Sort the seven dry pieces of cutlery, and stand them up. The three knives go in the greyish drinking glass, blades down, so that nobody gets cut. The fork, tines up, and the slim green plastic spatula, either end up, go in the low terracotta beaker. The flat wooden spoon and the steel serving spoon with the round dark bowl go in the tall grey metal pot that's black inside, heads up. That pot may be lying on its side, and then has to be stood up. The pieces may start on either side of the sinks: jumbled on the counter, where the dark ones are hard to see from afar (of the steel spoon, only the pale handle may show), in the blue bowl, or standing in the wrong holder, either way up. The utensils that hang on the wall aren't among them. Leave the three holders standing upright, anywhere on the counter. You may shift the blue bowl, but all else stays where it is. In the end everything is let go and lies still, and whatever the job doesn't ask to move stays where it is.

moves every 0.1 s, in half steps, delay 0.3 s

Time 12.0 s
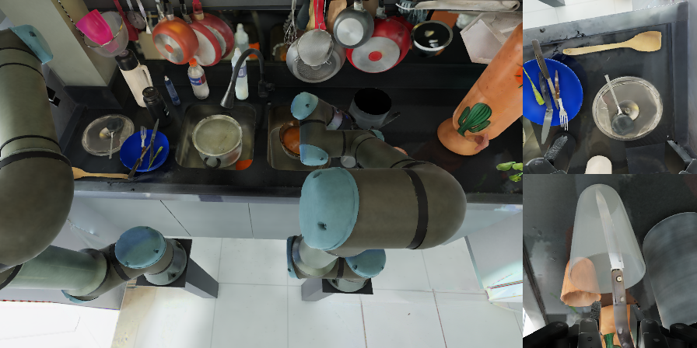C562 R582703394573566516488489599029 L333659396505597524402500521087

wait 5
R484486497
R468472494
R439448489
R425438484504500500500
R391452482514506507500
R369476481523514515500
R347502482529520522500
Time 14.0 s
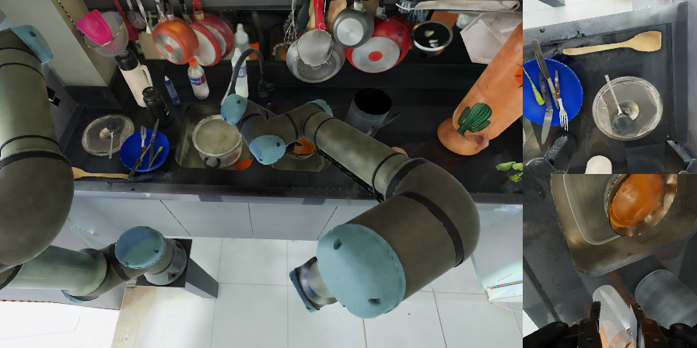C562 R523697385560576524519457588029 L333659396505597524402500521087

R339520479528528531500
R339520479526528531500
R339520481524528531500
R341520479524528531505
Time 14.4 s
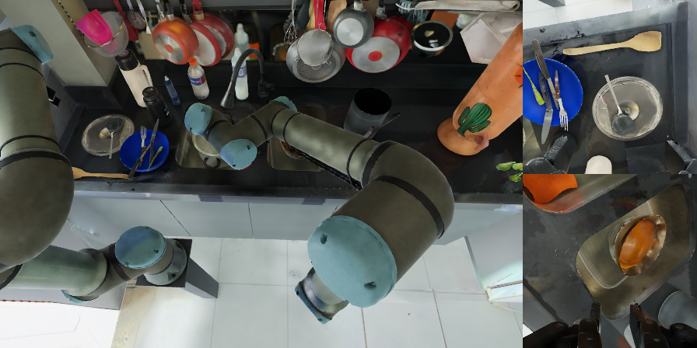C562 R494700382550581530542448574029 L333659396505597524402500521087

R339518479524530531505
R339520479522530533505
R339520481520530533500
R341520479520530533500
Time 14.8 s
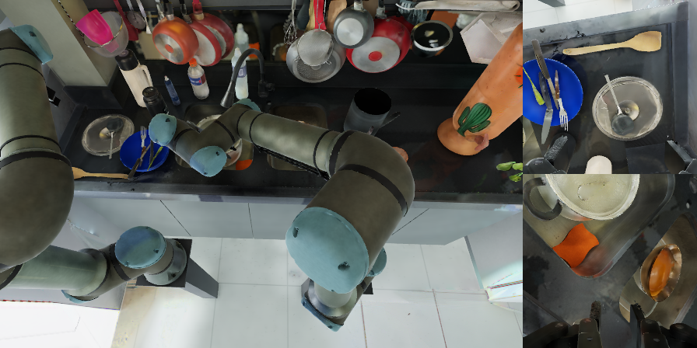C562 R465704378540585535564448556032 L333659396505597524402500521087

R339518479520530533500
R339518479518530535500
R339520479516530535500
R339520479514530535500
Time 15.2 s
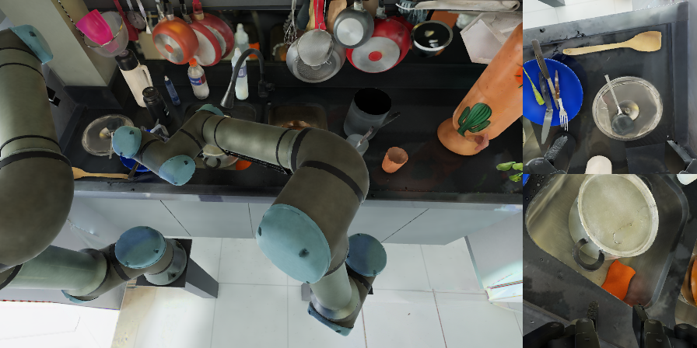C562 R436708374529587539583457536034 L333659396505597524402500521087

R339520479514530535500
R347518480514528533500
R353518480512528533500
R375516483510524528500
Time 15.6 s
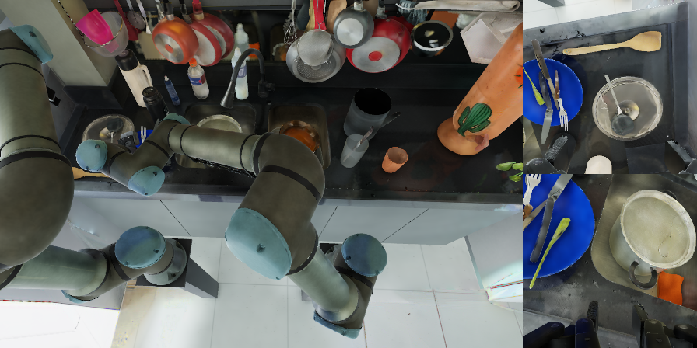C562 R406711371517588544595474515034 L333659396505597524402500521087

R391514484507520526500
R425510488505514516500
R448506493503510512500
R476504495500504506500
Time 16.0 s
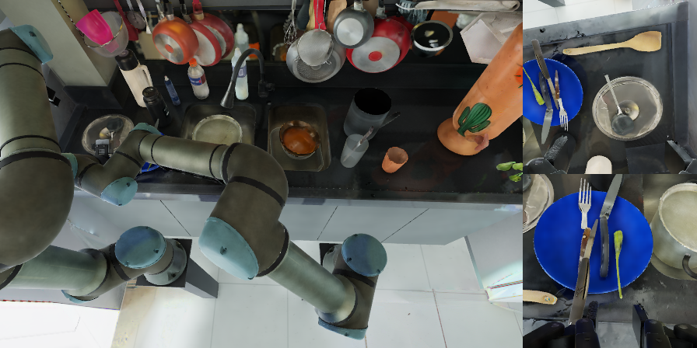C562 R381714368508587548600493497034 L333659396505597524402500521087

R490502497
hold
hold
hold
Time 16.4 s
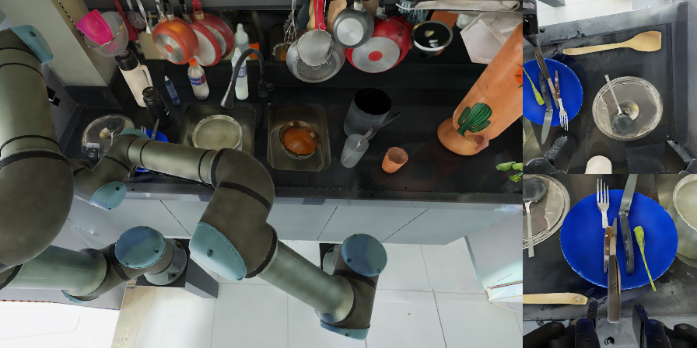C562 R372715367505587549600500491034 L333659396505597524402500521087

R500512508500502500500
R503528518
R506546528500504500500
R508556532
R506556530
R506550528
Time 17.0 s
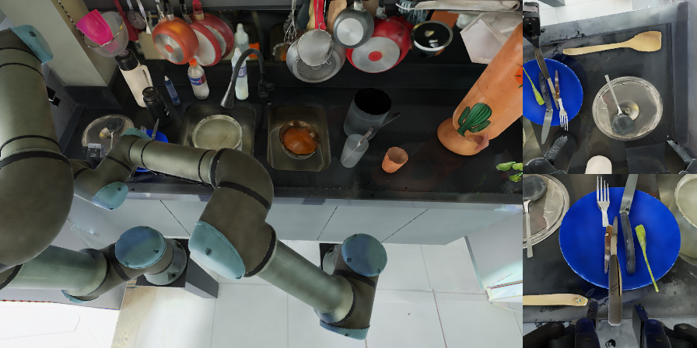C562 R373718368505587549600500490034 L333659396505597524402500521087

R503542522
R503538520
R501524512500502500466
R502514506500502500466
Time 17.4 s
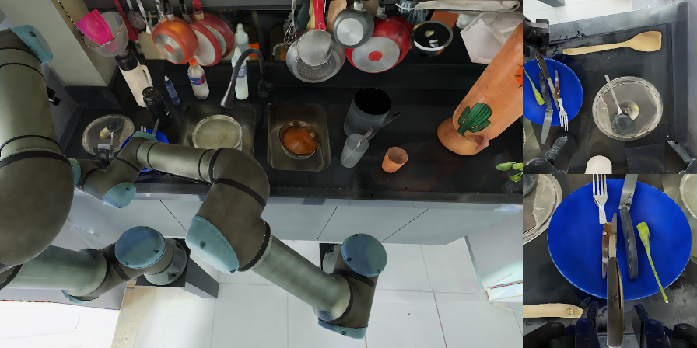C562 R374726373505587549599500490034 L333659396505597524402500521087

R500504500500502500467
R500504500500500498483
R500504500500500498484
R500504500500500500484
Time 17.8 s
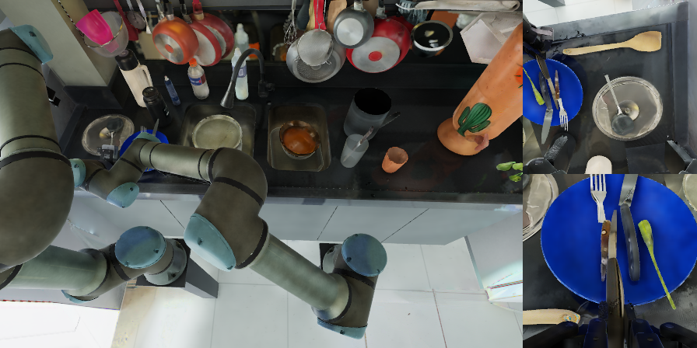C562 R374730375505587549599501489016 L333659396505597524402500521087

hold
hold
hold
hold
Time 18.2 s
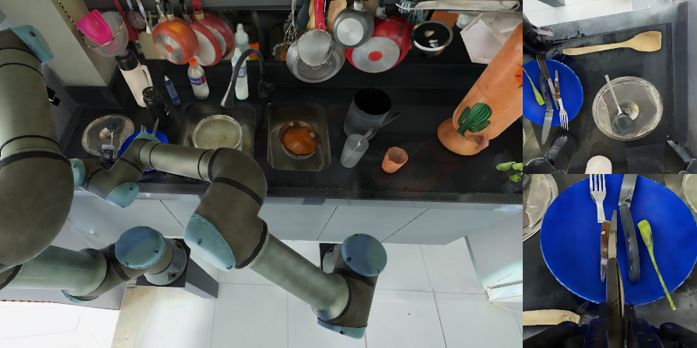C562 R374730375505587549599500489016 L333659396505597524402500521087

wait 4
R499484486
R498470472
R500436464
R500414468
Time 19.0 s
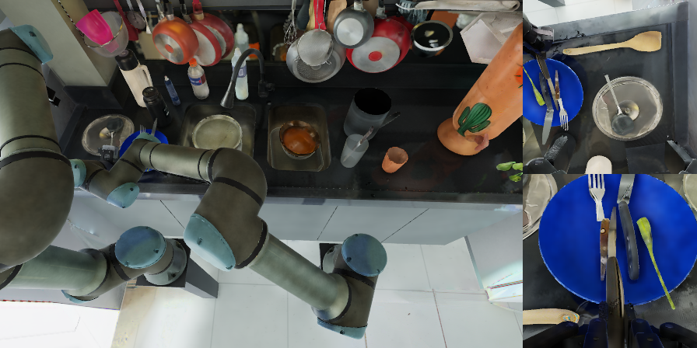C562 R374731375505587549599500489016 L333659396505597524402500521087

R507388484500498498490
R510378493
R555392511497482484490
R595412521494466472490
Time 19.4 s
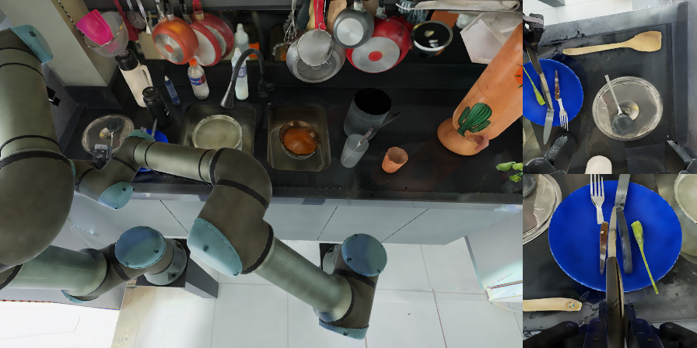C562 R374720370506587549599500489016 L333659396505597524402500521087

R638438530490452459490
R646446530488448457490
R656456531486448457490
R658456529486450459490
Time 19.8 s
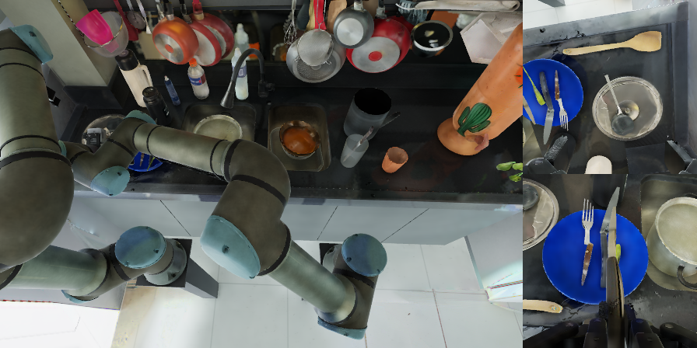C562 R385702371509588547599488503016 L333659396505597524402500521087

R658460527484454463490
R658460525484456465490
R658462523484458467490
R658464523484458467490
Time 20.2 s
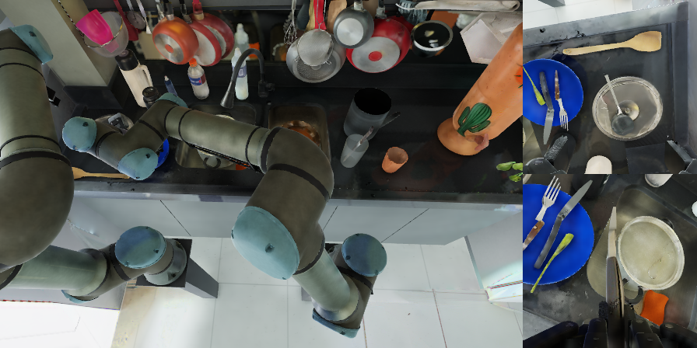C562 R413694376518588544586464536016 L333659396505597524402500521087

R660466523484460469490
R660466523482460469490
R661466521482462471490
R659466521482462471490
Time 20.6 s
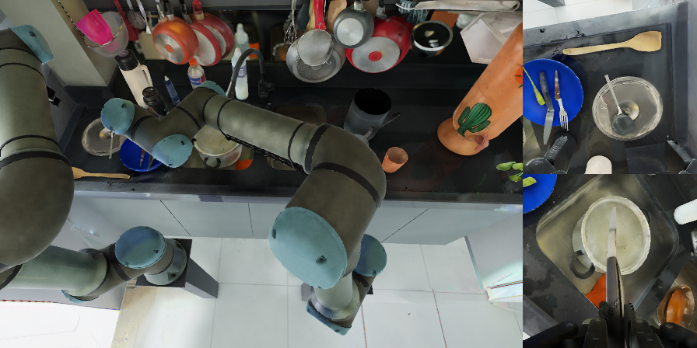C562 R441688381526588541564453561016 L333659396505597524402500521087

R661468519482464473490
R659468519480464473490
R661468519480464473490
R661470519480464473490
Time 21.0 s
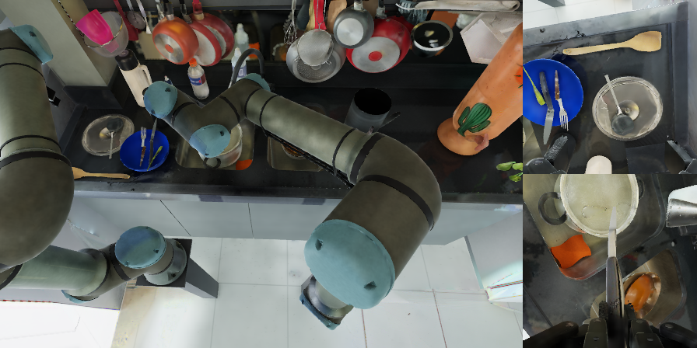C562 R470682385532587538538452579016 L333659396505597524402500521087

R661470517481466475490
R661472515481468477490
R661472515481470477490
R661474515481470477490
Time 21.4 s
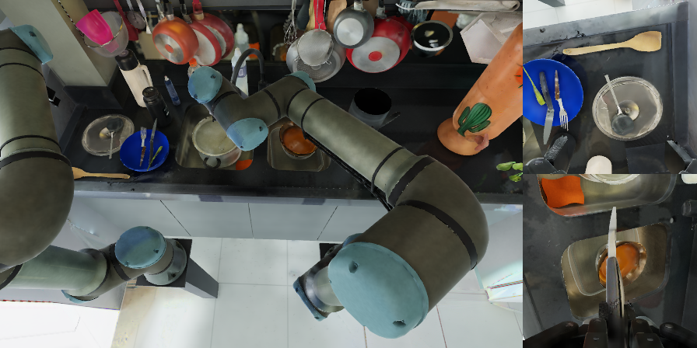C562 R499676388538585535511458590016 L333659396505597524402500521087

R661472515481470479490
R661472515481470479490
R661474513479472481490
R661476513479472479490
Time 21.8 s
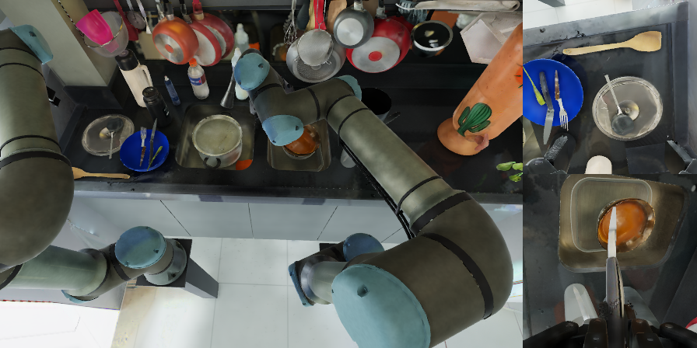C562 R528672391544584532487470595016 L333659396505597524402500521087

R657476511479474481490
R651476512481474481490
R631480511483478485490
R611484508485480487490
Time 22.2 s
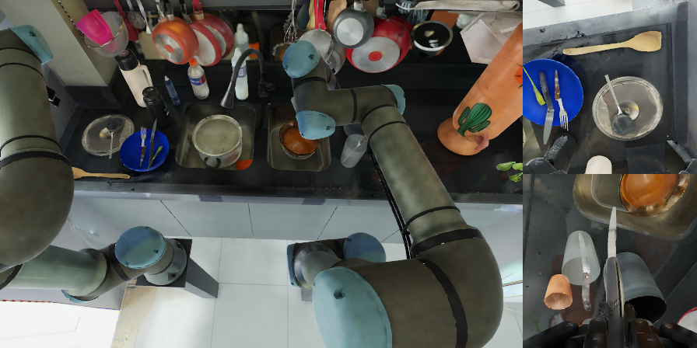C562 R558667394549582530467486593016 L333659396505597524402500521087

R576490506489486491490
R554492503494492494490
R526496501
R512498499
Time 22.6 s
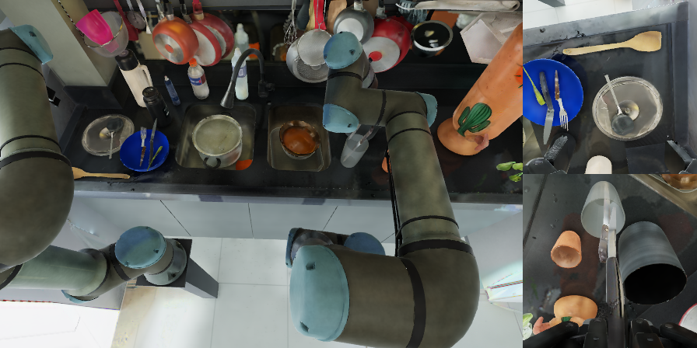C562 R581663396552580528454499589016 L333659396505597524402500521087

hold
hold
hold
R505506488506500500490
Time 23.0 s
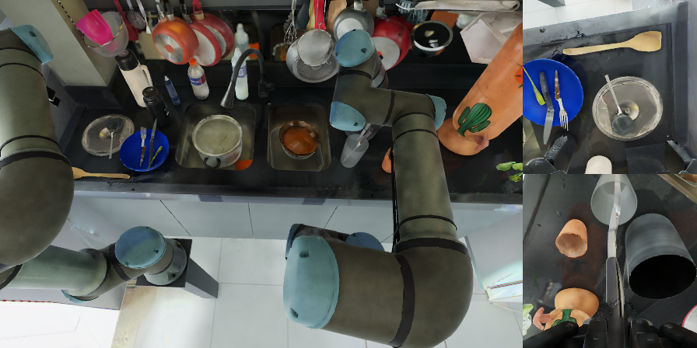C562 R585663396553580528452501588016 L333659396505597524402500521087

R513514473510500499490
R510546471510500499490
R507570482
R500592492
R500594494
R498594494
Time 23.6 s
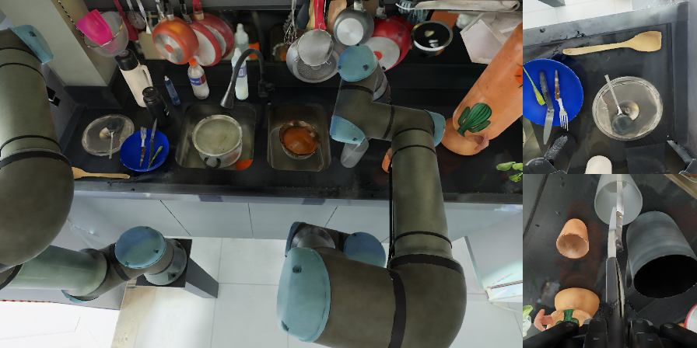C562 R587667392553578532452497588016 L333659396505597524402500521087

R498594494
R498578496
R498564498
R500546500
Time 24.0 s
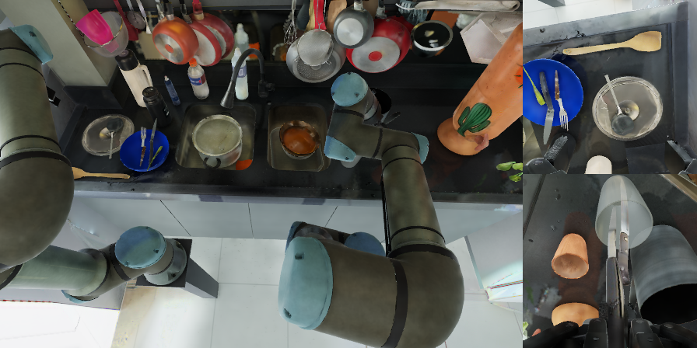C562 R587684391553578532452497588016 L333659396505597524402500521087

R500540500
R500524500500500500514
R500510500500500500514
R500502498500500500514
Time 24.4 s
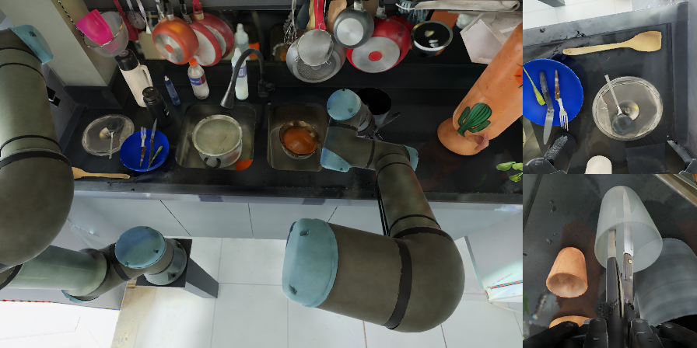C562 R587695391553578532452497588016 L333659396505597524402500521087

R500502498500500500506
hold
hold
hold
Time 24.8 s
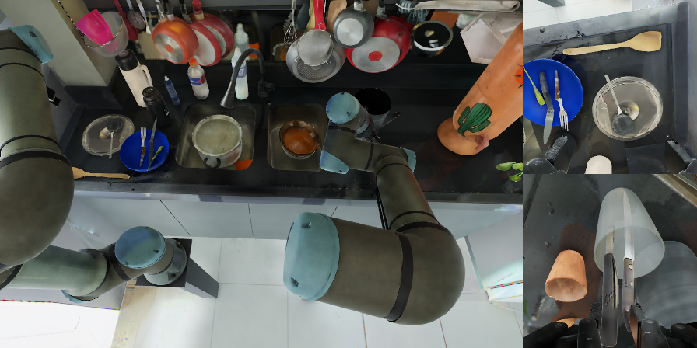C562 R587697391553578532452497588030 L333659396505597524402500521087

hold
hold
hold
hold
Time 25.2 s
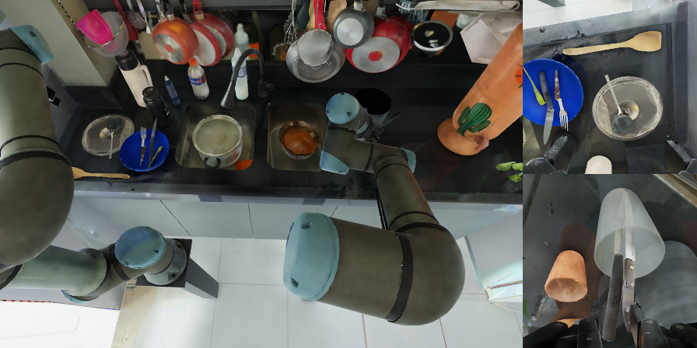C562 R587697391553578532452497588030 L333659396505597524402500521087

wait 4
R490484495
R477468487
R457440478
R444428473
R409446477509512510500
R381474483517522517500
R355506492523532525500
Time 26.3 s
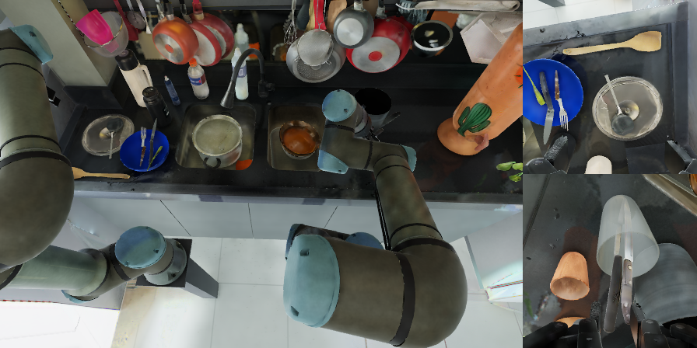C562 R582691388553578532452497588030 L333659396505597524402500521087

R350518496524534527500
R346528500524536529500
R346528500522538529500
R346528500522538529500
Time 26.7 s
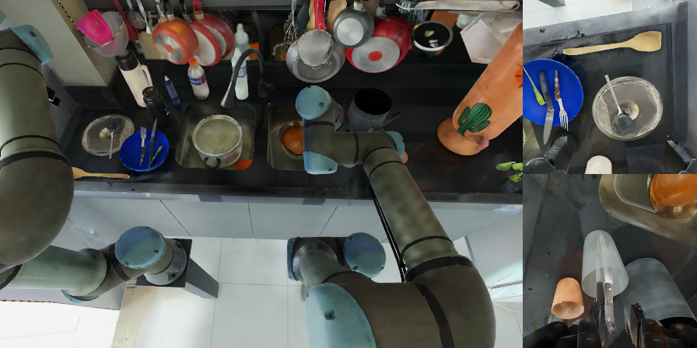C562 R560687385549581533466483592030 L333659396505597524402500521087

R346528500522538529500
R344528499520538529500
R344528499520538529500
R344528499518540529500
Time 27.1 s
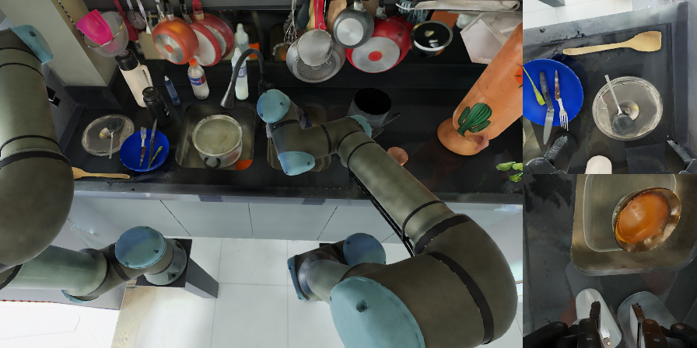C562 R532692385542584534493466594030 L333659396505597524402500521087

R344530499518540529500
R344528499516540531500
R344528499516540531500
R344528499514540531495
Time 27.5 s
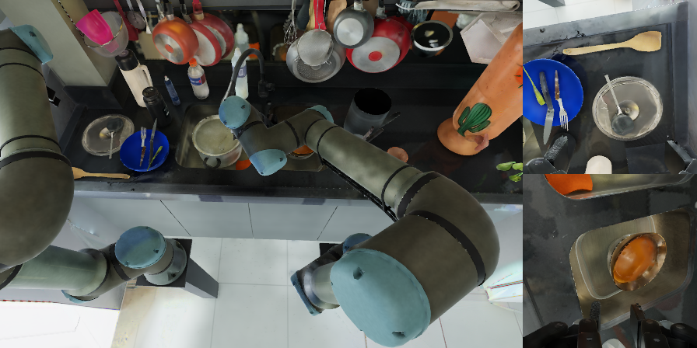C562 R504697385534587535523456587030 L333659396505597524402500521087

R344528501514542529495
R344530499512542529495
R344528499512542529500
R344530499512540531500
